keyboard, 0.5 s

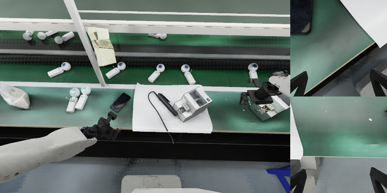R 576 700 360, 0 100 1, 100 0 2, 90. L -181 830 272, 35 80 48, 81 0 -59, 89. Base. Head 0 60. Camera 899, 1 87 50, 100 -1 0

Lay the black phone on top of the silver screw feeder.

R> x1 B 25 1 0.0
